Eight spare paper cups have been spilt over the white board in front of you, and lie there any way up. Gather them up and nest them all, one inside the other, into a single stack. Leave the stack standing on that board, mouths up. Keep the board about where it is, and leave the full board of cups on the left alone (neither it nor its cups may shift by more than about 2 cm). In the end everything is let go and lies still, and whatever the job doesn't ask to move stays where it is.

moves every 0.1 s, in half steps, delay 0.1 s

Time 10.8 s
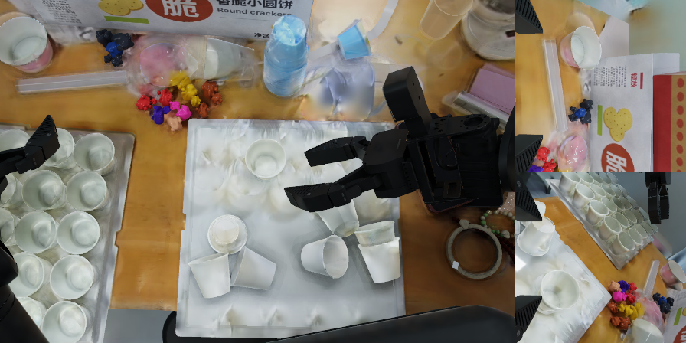C576 R514668290419559501542556571085e609646233 L410666317508560579600498491108e444657202

R526490483464532498500e558468487
R527490479462534497500e585452480
R529504473461532493500e580450474
R522506468464526496500
R518500472468526498500
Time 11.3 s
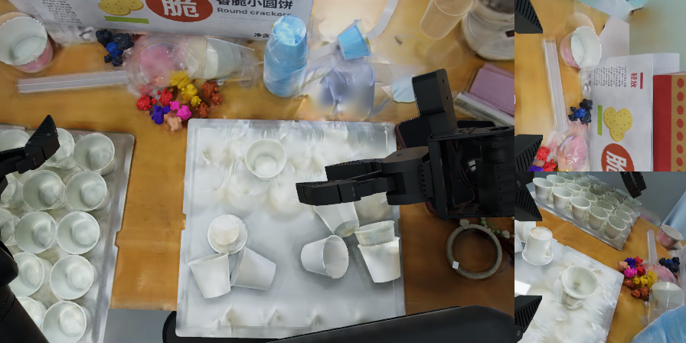C576 R519665286422562505559571539085e620639229 L410666317508560579600498491108e444657202

R519498474468526496500
R519496476468526496500
R519494476470526496500
R517494476470528498500
R517494476468528498500
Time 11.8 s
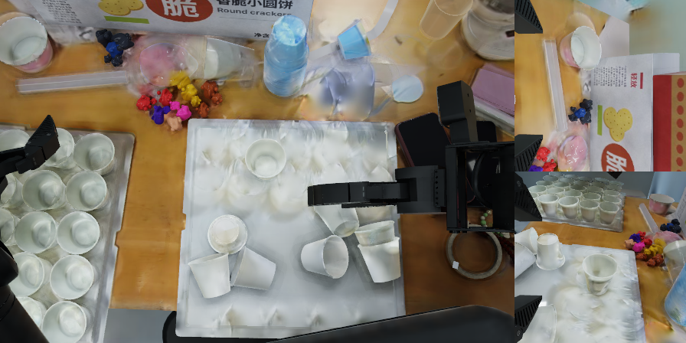C576 R523663282424565506566575507085e625635221 L410666317508560579600498491108e444657202

R517494478468526498500
R517494478470526498500
R517494478470528498500
R517492478470528498500
R517494476470528498500
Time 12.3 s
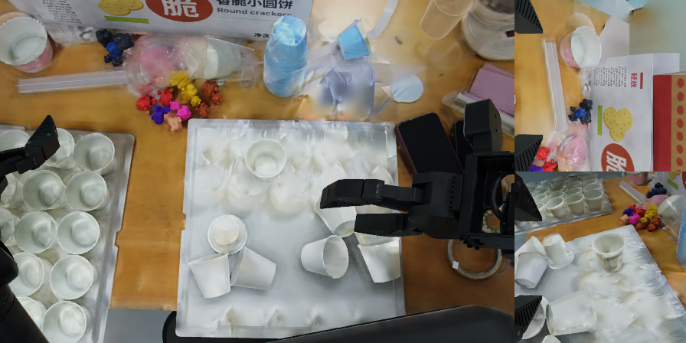C576 R528662276428569506564570468085e625633208 L410666317508560579600498491108e444657202

R517498476470528498500
R524516469468528498500e506474450
R529532463468526498500e509464441
R522528470480514498500
R517526476484514498500
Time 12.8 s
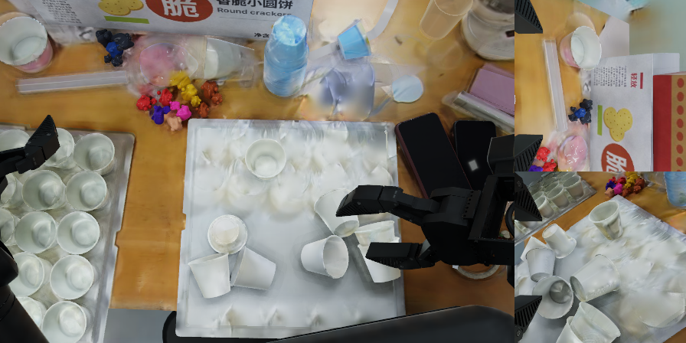C576 R533666269430572504556558440085e624629197 L410666317508560579600498491108e444657202

R519526478484516498500
R521528476484516500500e500476464
R517524480486512500500e505476474
R516522482486510498500
R512516487490508499500
